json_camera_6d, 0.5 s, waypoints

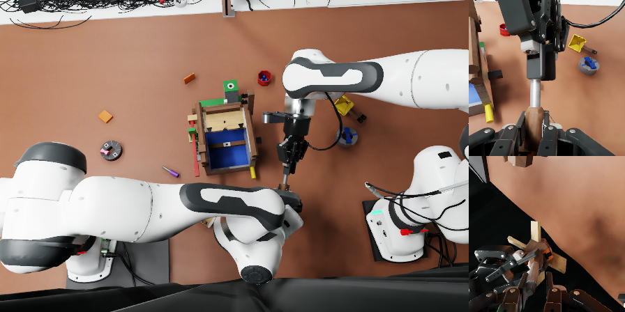R 168 44 977, -11 96 25, 71 -10 69, 25. L 153 103 993, 30 -44 85, 95 18 -24, 23. Camera 1171, -1 -35 -94
{"right": {"position": [0.168, 0.044, 0.977], "rotation": [-0.694, -0.254, 0.674, 0.712, -0.103, 0.694], "gripper": 0.025}, "left": {"position": [0.153, 0.103, 0.993], "rotation": [0.049, -0.877, -0.478, 0.954, 0.183, -0.237], "gripper": 0.023}}

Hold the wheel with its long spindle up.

{"right": {"position": [0.163, 0.045, 0.978], "rotation": [-0.689, -0.268, 0.673, 0.714, -0.089, 0.695], "gripper": 0.025}, "left": {"position": [0.153, 0.103, 0.993], "rotation": [0.048, -0.877, -0.479, 0.954, 0.182, -0.237], "gripper": 0.000}}
